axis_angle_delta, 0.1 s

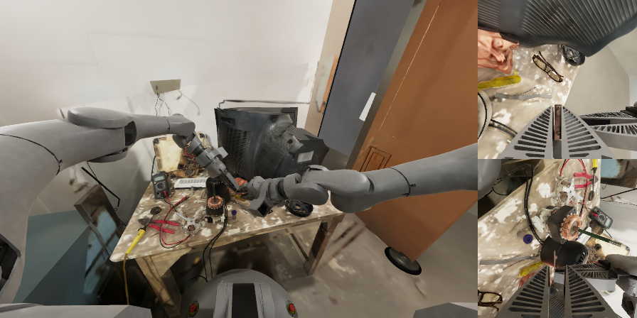R 355 14 175, 60 54 -60, 15 66 74, 25. L 407 32 159, -15 -66 -73, -60 -53 60, 11. Base. Camera -121 26 589, 89 -1 -45, 0 -100 1

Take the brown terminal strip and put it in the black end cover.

right position: -0.1 0.0 -0.1; rotation: -0.12 0.99 -0.08 0.1; gripper: 2.5
left position: -0.3 0.1 -0.1; rotation: -0.20 0.89 0.41 0.8; gripper: 0.6
